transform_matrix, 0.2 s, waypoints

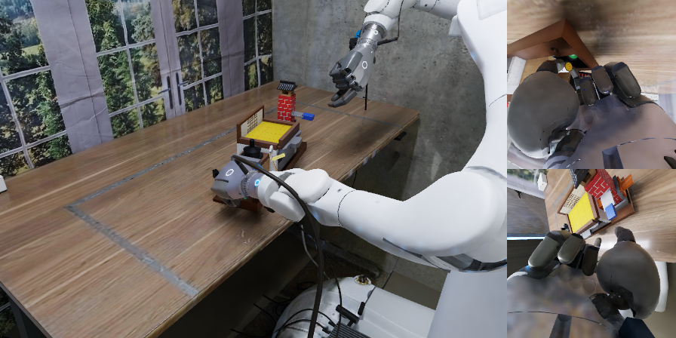R 392 -153 187, 70 16 -69, 24 -97 2, 35, tips -71 -138 230, -68 -182 230, -38 -144 129, -10 -143 128, 2 -156 117. L 452 188 38, 22 -54 -81, 92 38 -1, 15, tips -59 152 219, -60 176 221, -30 148 125, -9 148 127, 6 160 114. Camera -58 863 550, 51 -71 -48, -81 -58 0
right matrix: 0.671 0.237 0.702 0.392 0.178 -0.971 0.157 -0.153 0.720 0.019 -0.694 0.187; gripper: 0.035; thumb: -0.071 -0.138 0.230; index: -0.068 -0.182 0.230; middle: -0.038 -0.144 0.129; ring: -0.010 -0.143 0.128; little: 0.002 -0.156 0.117
left matrix: -0.313 0.924 0.221 0.452 0.747 0.384 -0.544 0.188 -0.587 -0.005 -0.810 0.038; gripper: 0.015; thumb: -0.059 0.152 0.219; index: -0.060 0.176 0.221; middle: -0.030 0.148 0.125; ring: -0.009 0.148 0.127; little: 0.006 0.160 0.114

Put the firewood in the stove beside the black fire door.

right matrix: 0.670 0.236 0.703 0.392 0.178 -0.972 0.157 -0.153 0.720 0.020 -0.693 0.187; gripper: 0.036
left matrix: -0.312 0.924 0.222 0.453 0.744 0.383 -0.548 0.184 -0.591 -0.006 -0.807 0.038; gripper: 0.000
